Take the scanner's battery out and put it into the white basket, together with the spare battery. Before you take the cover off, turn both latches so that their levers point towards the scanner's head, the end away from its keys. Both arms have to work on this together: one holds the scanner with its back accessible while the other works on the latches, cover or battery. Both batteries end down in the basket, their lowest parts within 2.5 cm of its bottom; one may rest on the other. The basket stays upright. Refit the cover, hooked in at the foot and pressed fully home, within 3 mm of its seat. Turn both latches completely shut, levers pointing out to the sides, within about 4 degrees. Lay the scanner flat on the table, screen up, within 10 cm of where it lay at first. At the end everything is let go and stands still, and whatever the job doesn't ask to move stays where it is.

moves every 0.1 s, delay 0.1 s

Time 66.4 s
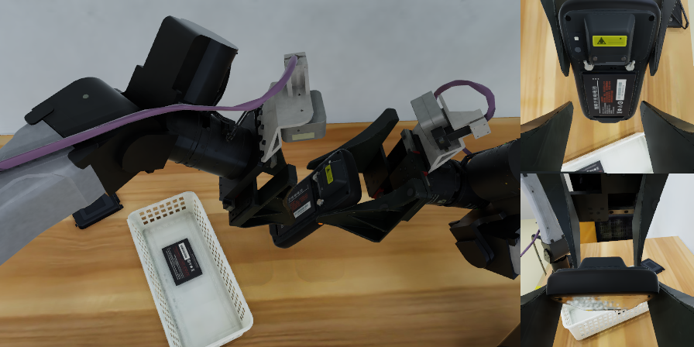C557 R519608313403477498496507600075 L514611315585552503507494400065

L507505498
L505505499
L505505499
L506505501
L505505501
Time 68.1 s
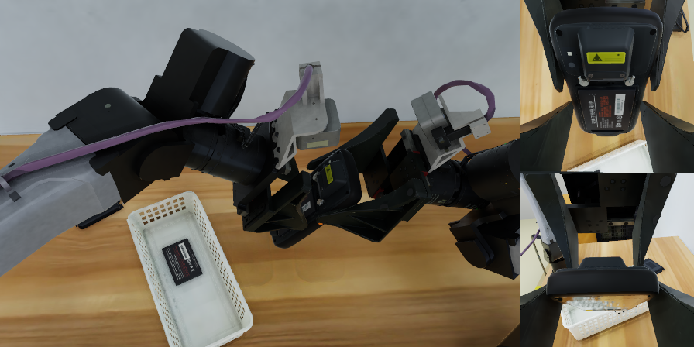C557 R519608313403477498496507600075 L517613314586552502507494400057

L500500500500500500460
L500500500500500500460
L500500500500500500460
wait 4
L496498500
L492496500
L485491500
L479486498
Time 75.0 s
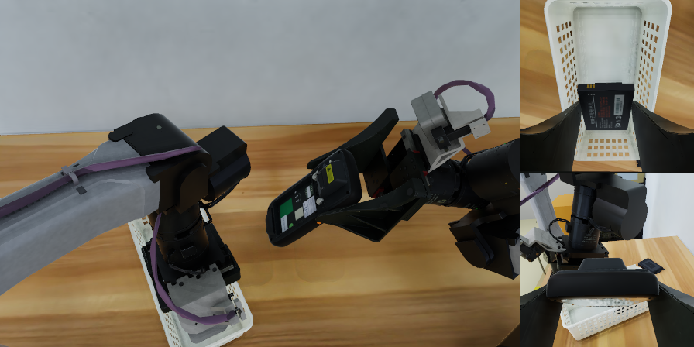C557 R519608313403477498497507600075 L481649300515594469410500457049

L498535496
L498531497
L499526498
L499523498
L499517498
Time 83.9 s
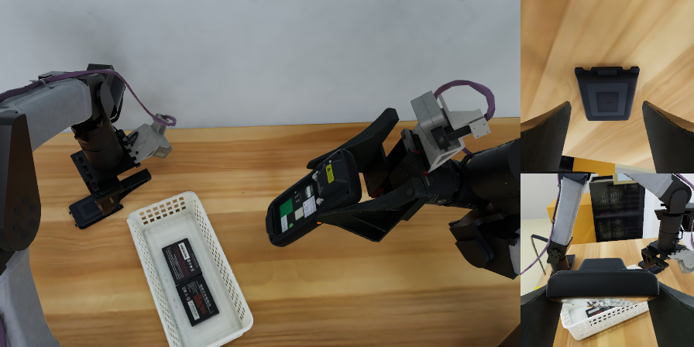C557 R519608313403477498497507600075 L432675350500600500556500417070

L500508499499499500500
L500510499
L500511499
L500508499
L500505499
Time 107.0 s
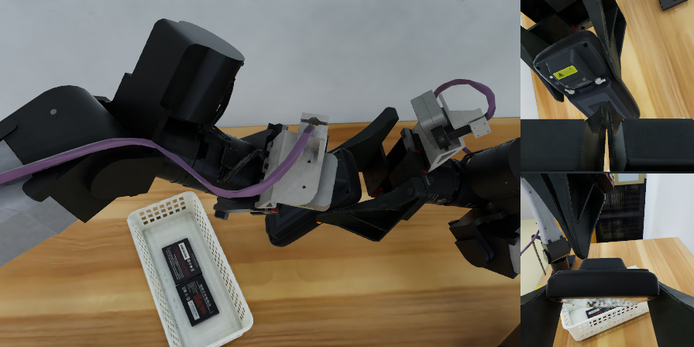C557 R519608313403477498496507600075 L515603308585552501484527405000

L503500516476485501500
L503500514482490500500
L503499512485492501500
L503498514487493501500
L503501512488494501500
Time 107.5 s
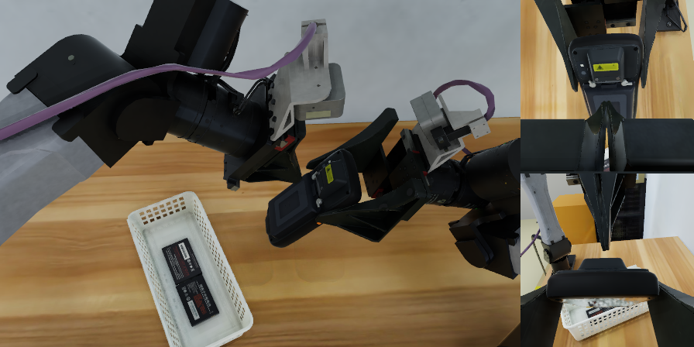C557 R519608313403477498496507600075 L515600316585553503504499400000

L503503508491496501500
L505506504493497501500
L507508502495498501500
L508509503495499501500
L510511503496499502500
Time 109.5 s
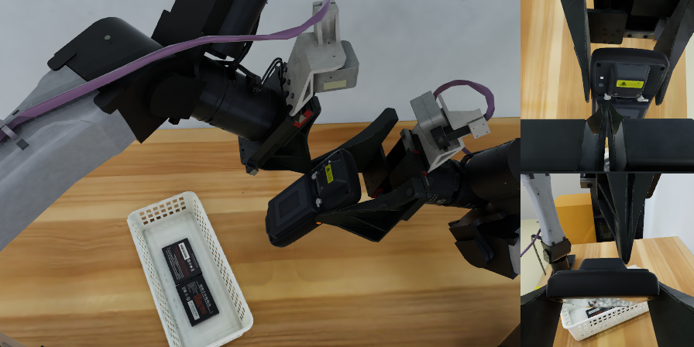C557 R519608313403477498496507600075 L519602320584554503511488401000

L505508499
L503511498
L502515497497500502500
L503515498497500502500
L503516497497500502500
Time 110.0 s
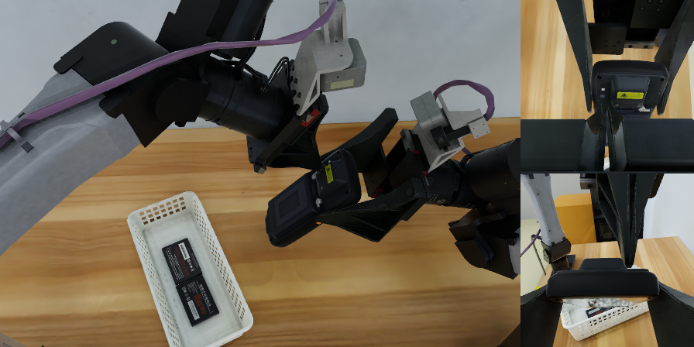C557 R519608313403477498496507600075 L522601321586552504510491401000

L501515497497500503500
L499514498496500503500
L498513499497500503500
L498512498497500502500
L497511498497500502500
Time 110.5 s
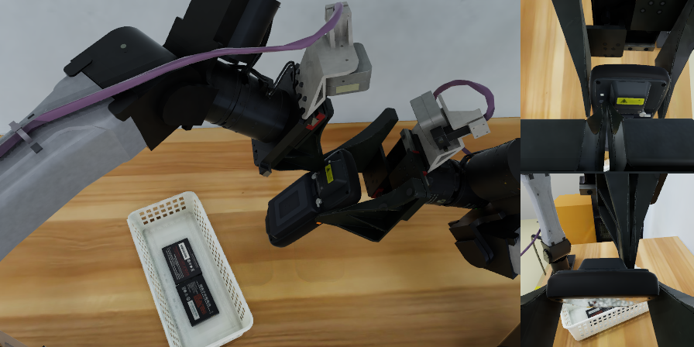C557 R519608313403477498496507600075 L523603321585552503510490401000

L497510498497500502500
R501497500 L497507498
R501496500 L498506498
R501496500 L498505498
R501495500 L498504498
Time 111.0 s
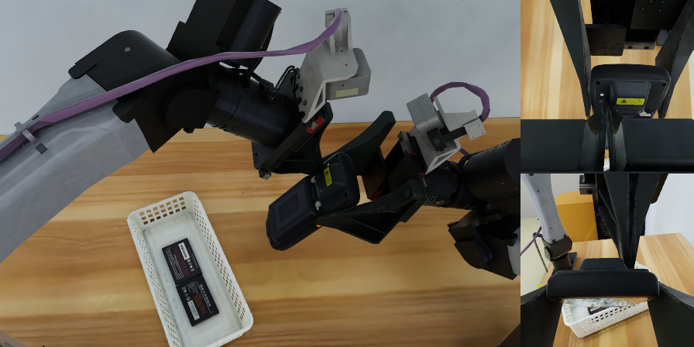C557 R519609313402478498496509600075 L523604320585553503510489401000

R500494501 L498503499
R500494501 L499502498
R500494502 L499502498
R500494502 L499502499
R500494502 L499502499
R500494502
R500494502
R501494502
R501494502
R501494502 L493497500
R501494502 L486492500
R501495502 L489495499
R501495504 L492497499
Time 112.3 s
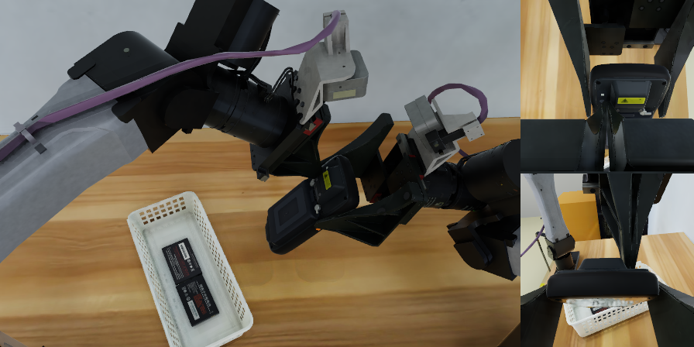C557 R519609312402478497495509599075 L521605319584554500509486401000

R501497503 L500495502504500498500
L503493503505500498500
R498501495501497499490 L503490505505500497500
R498502495501497499490 L503489505506500497500
R498502495501497499490 L503489505506500497500
R499502496500497499490 L503489505506500497500
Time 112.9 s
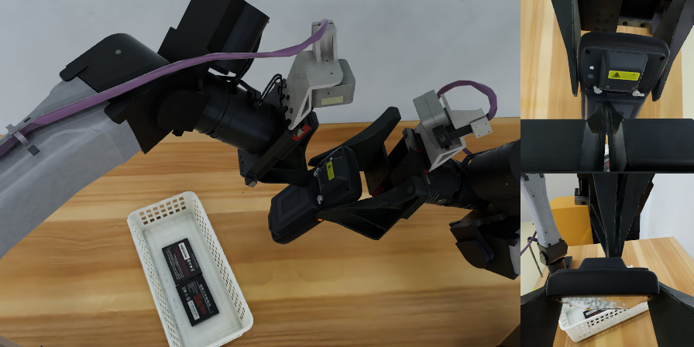C557 R519608314403476501499507600075 L519607319583556500511484402000

R499502496500497499490 L503490504505500497500
R499504496499497498490 L503492503504500498500
R499505495499497498490 L503493502503500498500
R499505496499497498490 L502494502
R499505496499498499490 L502495501
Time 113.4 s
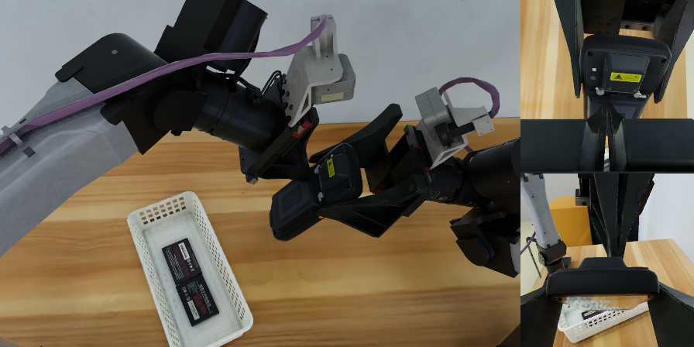C557 R520607315403476500499506600075 L519606320584554502511487402000

R499505497 L501496500
R499504498 L501496500
R499504499 L501496500
R499504499 L501496500
R499504499 L500496500
R500504500 L500497499
R500504500
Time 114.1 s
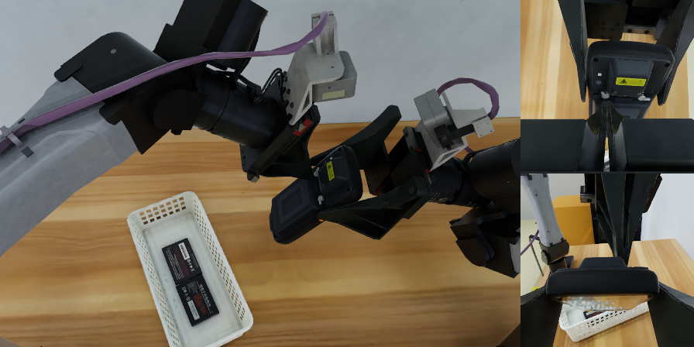C557 R519607314403476498497506600075 L519605320584554503511488401000

R500505500
R500504500
R500504501
R500504500
R500504500 L503499500501501498500
R500504500 L506498501502501495500
R501503501 L507500500502501496500
R501503502 L503508497
R501502503 L501512495496501501500
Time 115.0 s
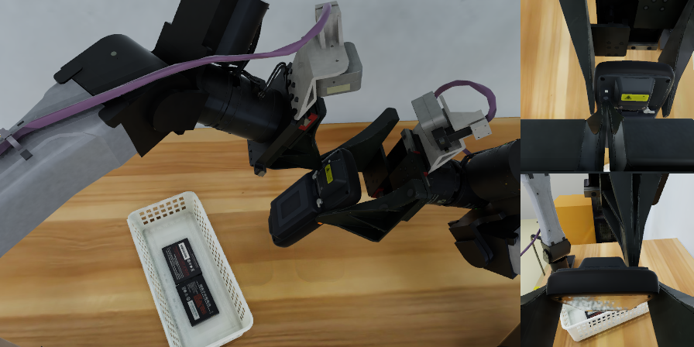C557 R519608313403476498496506600075 L522602321587549505510493401000

R501501503 L499512497496500502500
R501500503 L497512498495499502500
R501500502 L497512498495499502500
L497512498495499502500
L497512498496499502500
L498509498496499501500
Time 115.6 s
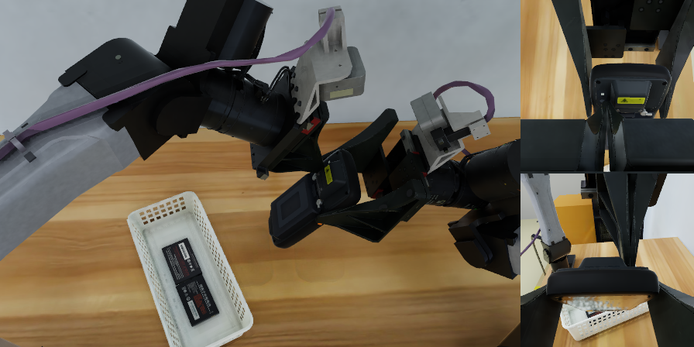C557 R519608313403477498496507600075 L523603321587549504509493401000

R500498501 L498507498497500501500
R500497501 L498505498
R500496501 L498505498
R500496501 L499505498
R500496502 L499504499
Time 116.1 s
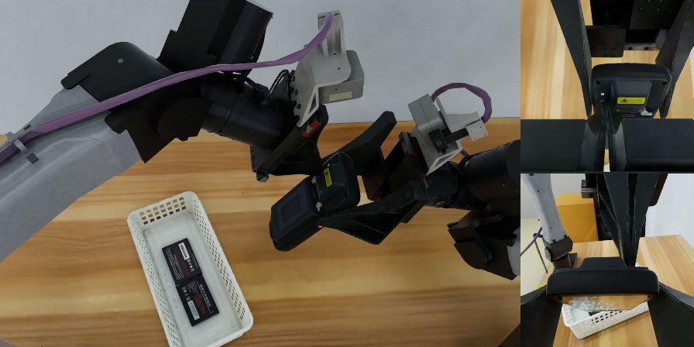C557 R519609313403478497495508600075 L523604320587549504509491401000

R500495502 L499503499
R500495502 L500503499
R500495502 L500503499
R500495502 L500503499
R500495502 L500503499
R500495502 L500502499
R500495502 L500502500
R500495502
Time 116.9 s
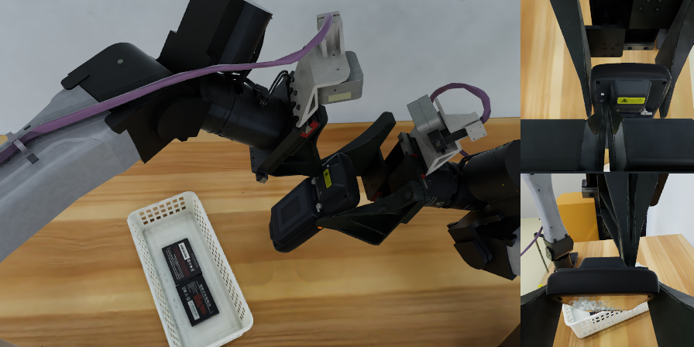C557 R519609312403478497495508600075 L523604320587549503509491401000

R501496502
R501496502
R501496502 L497499500
R501496502 L493497500
R501496502 L492496499
R501496502 L491494500
L495488502504500498500
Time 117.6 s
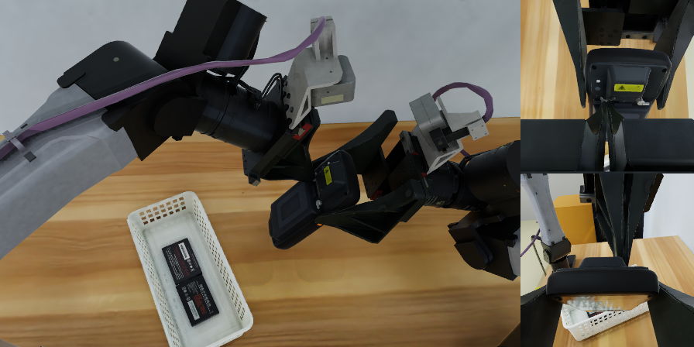C557 R519608313403477499497508600075 L520606319586551501509487401000

L498490502504499498500
L501491503505499498500
L500492503504499499500
L500492503504499499500
L499491504505499499500
L499492504505498499500
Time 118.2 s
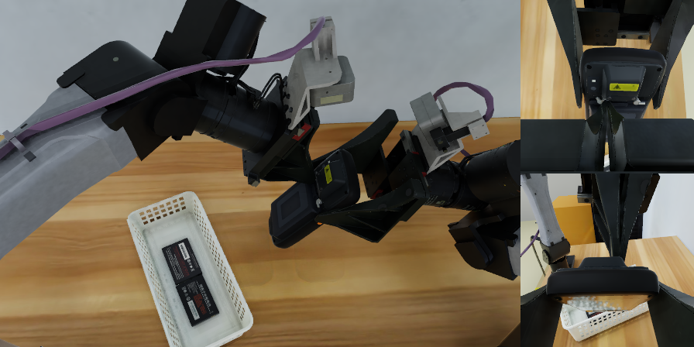C557 R519608313403477499497508600075 L520606319586551500508486401000

L499492504505498499500
L499492505505498499500
L498493505504498499500
L498494505504498500500
R500502499 L499495504503498500500
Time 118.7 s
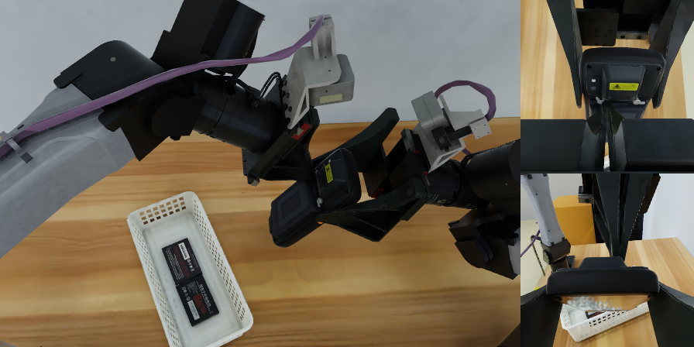C557 R519608313403476498497507600075 L520605319586550500508487401000

R500502499 L500495504503499500500
R499503499 L500495503
R499503497 L501495501
R499503497 L501495501
R499503497 L501495501
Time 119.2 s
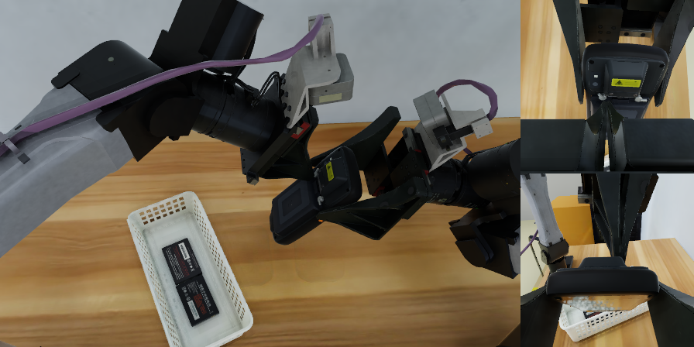C557 R519607314403476499497506600075 L520605319586551503510489401000

R499503497 L501495500
R499503498 L502495500
R499503498 L502497499
R499503499 L501498499
R500503499
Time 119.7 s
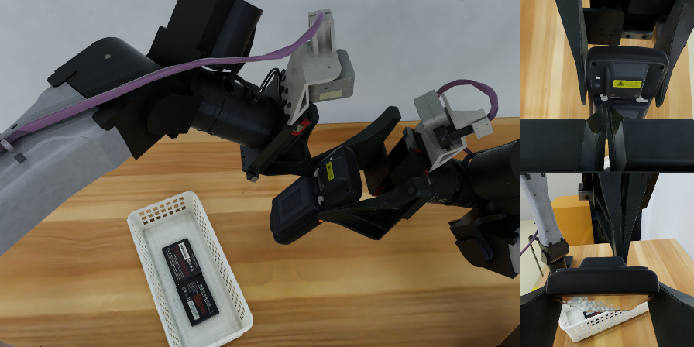C557 R519607314403476499497506600075 L520604320586551504510490401000

R500503499
R500503499 L501500498
R500503499 L501500498
R500503499
R500502499
R500503499
R500502499
R500502499
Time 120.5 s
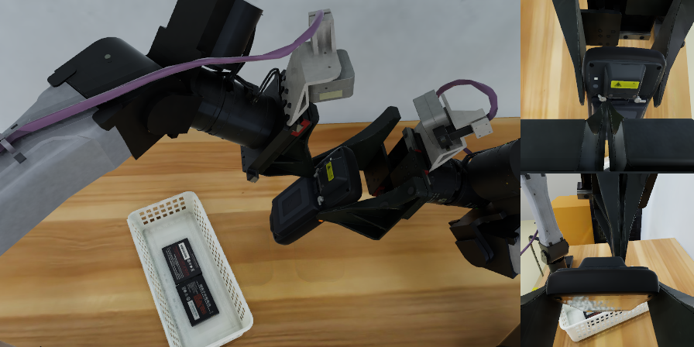C557 R519607314403476499497506600075 L520604320586550503509490401000

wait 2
L502503501
L503506502499500499500
L504506502
L504510501
L505513500497499502500
L504514500496499502500
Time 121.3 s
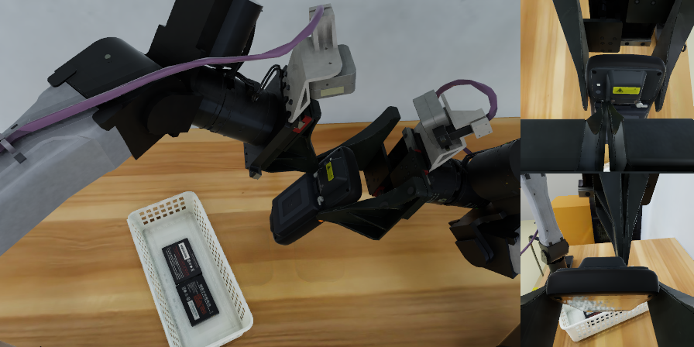C557 R519608314403476499497506600075 L521602320588548503508492401000

L503515499496499502500
L502515500496499503500
L502515500496499503500
L502514500497499503500
L502514499497499503500
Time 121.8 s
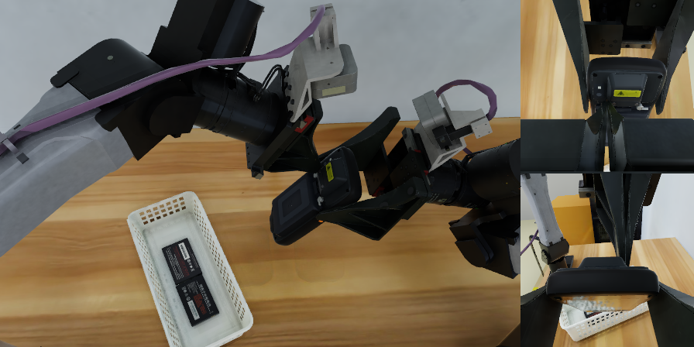C557 R519608314403476499497507600075 L522603320588548503508492401000

L501513499497499502500
L501509500
R500498502 L501506500
R500496502 L500503500
R500496502 L500503500
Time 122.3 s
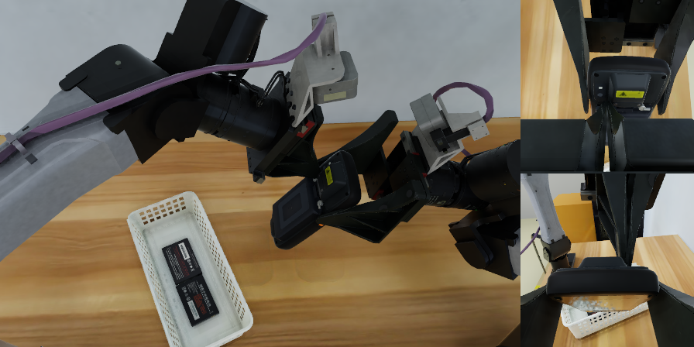C557 R519609313403477498496508600075 L522605320587549503509489401000

R500496502 L500503500
R500496502 L500503500
R500496502 L500503500
R500496502 L500503500
R500496502 L500503500
R500496501 L500503500
R500497501 L500503500
R500497501 L500503500
R500497501 L500503501493497501500
R500497501 L500502502486493501500
R500497501 L500502504480489500500
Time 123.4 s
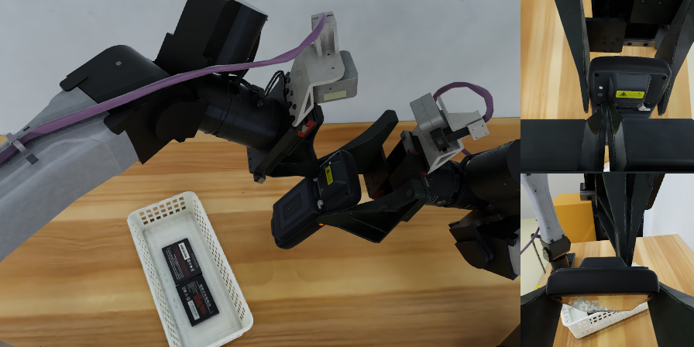C557 R520609313403478499497508600075 L522605320587549503511487401000

R499497501 L500501505476488500500
R499497501 L500502505474487499500
R499497501 L500501505474487499500
R500497501 L500502505474487499500
R500497501 L500501505474487499500
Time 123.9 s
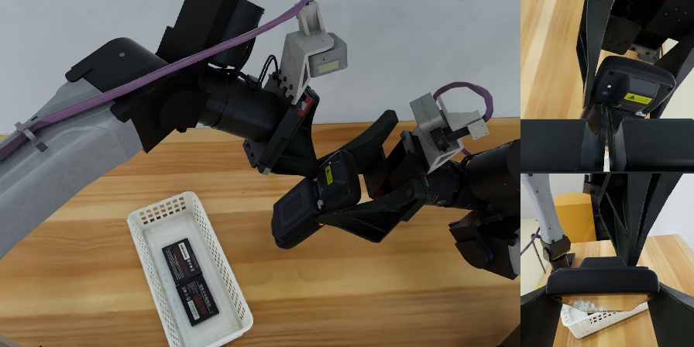C557 R520609313403478499497508600075 L521606322587550504526462411000

R500497501 L500502505474487499500
R500497501 L500502505474486499500
R500497501 L500502505474486499500
R499498501 L500503505474487500500
L500504505474487499500
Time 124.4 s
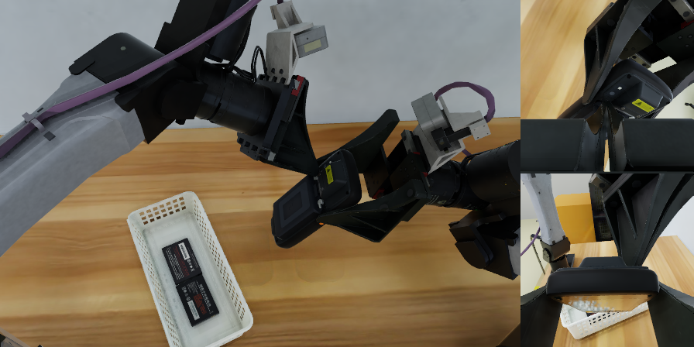C557 R520609314403477499497507600075 L521606323586550504539437433000

L500504504474487499500
L500505503474487499500
L500505503474487499500
L500505502474487499500
L499505502474487499500
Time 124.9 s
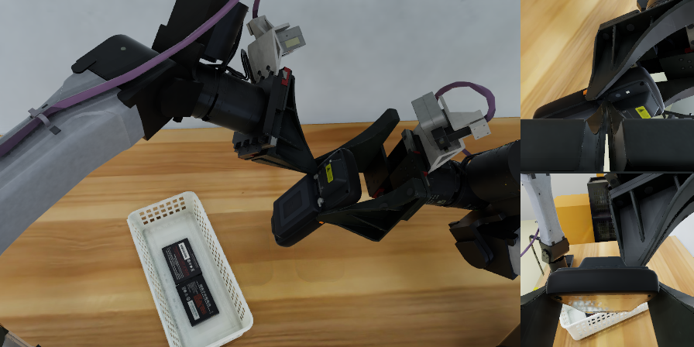C557 R520608314403477499498507600075 L520607324586550503548421462000

L499505502474487500500
L499505502475486500500
L500504502482490500500
L500503501489494500500
L500501501495497501500
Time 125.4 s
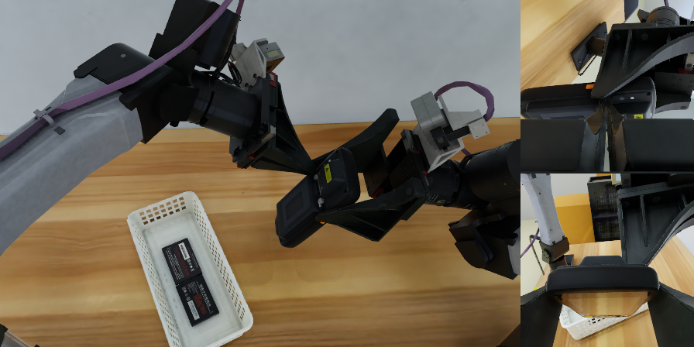C557 R519609314403477499498508600075 L520609324586550502550414494000

R500498499
hold
hold
hold
hold
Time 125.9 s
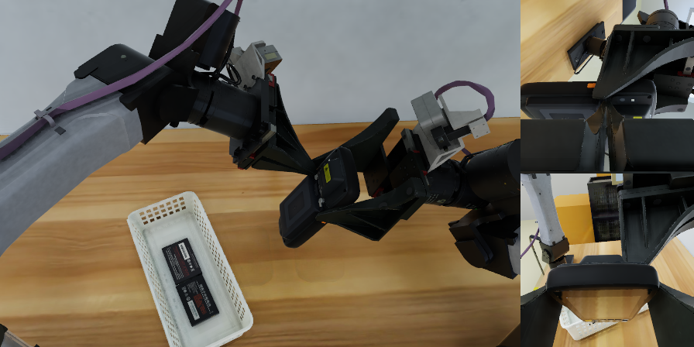C557 R519608314403477499497507600075 L520609324586550501550414497000

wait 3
L500501502
hold
L496500501499499501500
L492499501498498501500
L489497501
L487495501
L485494502
R501502502 L486492503
R502502503 L486491504504499500500
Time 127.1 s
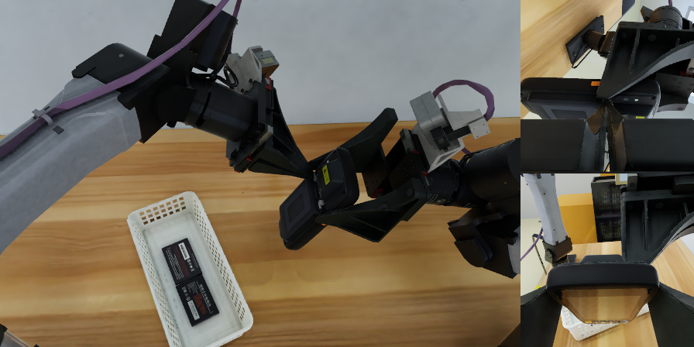C557 R519608313403477497495507600075 L518609323586551498551414502000

R502502503 L485489504505499500500
R501502502 L484487505506499499500
R501506500 L488484505507499498500
R500510499498499497490 L491483504507499497500
R500511498498498497490 L492483503506499497500
